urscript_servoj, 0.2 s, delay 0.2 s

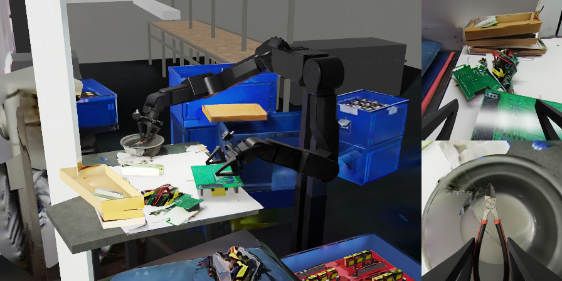R joints -52 39 53 -65 -59 12 64, 576 -295 74, 34 19 -92, 48 -87 0, 39. L joints -1 -5 1 113 6 2 -43, 449 222 121, 94 -1 -35, 0 -100 3, 99. Camera 1006 1677 793, -33 -88 -34, -94 35 0
servoj([-0.9042, 0.6792, 0.9201, -1.1342, -1.0279, 0.2128, 1.1140]) # right
rq_move(155) # right
servoj([-0.0154, -0.0815, 0.0206, 1.9728, 0.1049, 0.0274, -0.7470]) # left
rq_move(3) # left

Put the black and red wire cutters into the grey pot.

servoj([-0.8970, 0.6715, 0.9438, -1.0574, -1.0139, 0.2381, 1.0558]) # right
rq_move(255) # right
